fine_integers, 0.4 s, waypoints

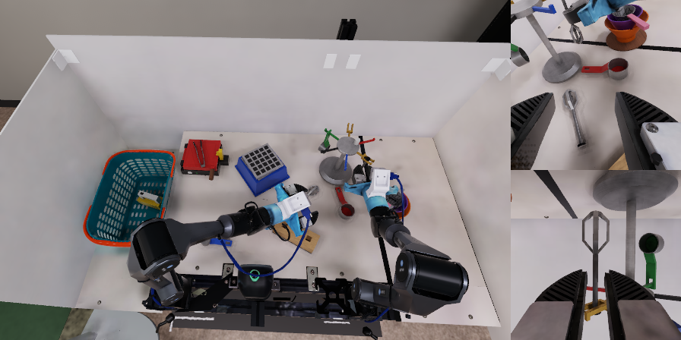R 390 -321 286, 95 -2 -32, 2 100 -1, 20. L 259 -123 285, 46 -74 -49, -89 -40 -22, 66. Camera -89 29 1077, 50 3 -86, 4 -100 -1
38996,-32123,28605,172,18914,-228,2008,25861,-12274,28476,19488,-14469,13180,6555

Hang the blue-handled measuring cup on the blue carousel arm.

36972,-32086,28765,203,19156,-200,2068,22740,-2151,24434,21722,-18725,9405,5414
